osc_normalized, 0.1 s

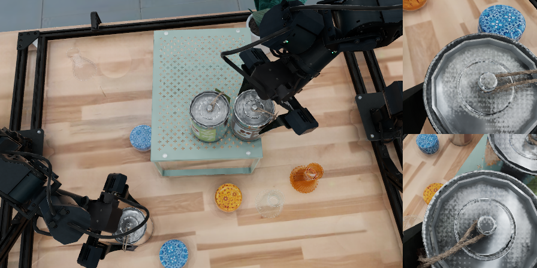R -24 -93 214, -26 56 -78, 90 43 1, 75. L -195 179 61, -26 -66 -70, -94 35 1, 79. Camera -263 24 775, 35 -2 -94, -10 -99 -2

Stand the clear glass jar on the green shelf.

[0.000, 0.000, 0.000, 0.000, 0.000, 0.000, 0.06, 0.000, 0.000, 0.000, 0.000, 0.000, 0.000, -0.89]
